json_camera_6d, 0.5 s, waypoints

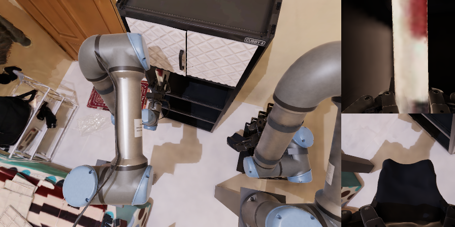R 348 151 899, -40 22 89, 82 -34 46, 67. L -50 -219 1040, 21 -97 16, 97 18 -15, 33. Camera 1618, -8 -33 -94
{"right": {"position": [0.348, 0.151, 0.899], "rotation": [-0.405, -0.913, 0.048, 0.822, -0.341, 0.455], "gripper": 0.067}, "left": {"position": [-0.050, -0.219, 1.040], "rotation": [-0.120, -0.185, -0.975, 0.971, 0.185, -0.155], "gripper": 0.033}}

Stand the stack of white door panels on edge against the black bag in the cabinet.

{"right": {"position": [0.348, 0.151, 0.899], "rotation": [-0.405, -0.913, 0.047, 0.823, -0.342, 0.454], "gripper": 0.028}, "left": {"position": [-0.047, -0.232, 1.056], "rotation": [-0.117, -0.177, -0.977, 0.976, 0.159, -0.146], "gripper": 0.046}}
